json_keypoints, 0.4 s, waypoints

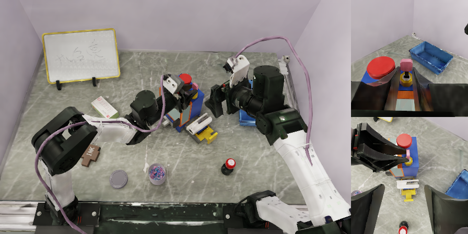R 296 -162 290, 72 55 -42, 61 -79 0, 76. L 370 -91 221, 64 -75 15, -76 -65 1, 21. Camera -175 -14 938, 52 -3 -86, 1 -100 4
{"right": {"points": [210.5, -228.6, 340.8, 267.2, -124.2, 290.0, 325.7, -199.9, 289.8]}, "left": {"points": [293.2, -1.1, 203.7, 354.8, -104.6, 221.6, 386.1, -77.9, 221.1]}}

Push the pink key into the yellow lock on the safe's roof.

{"right": {"points": [211.0, -228.0, 339.7, 267.5, -123.4, 289.0, 326.2, -199.6, 288.5]}, "left": {"points": [293.2, -1.3, 194.9, 359.2, -100.8, 213.6, 381.7, -81.6, 213.1]}}
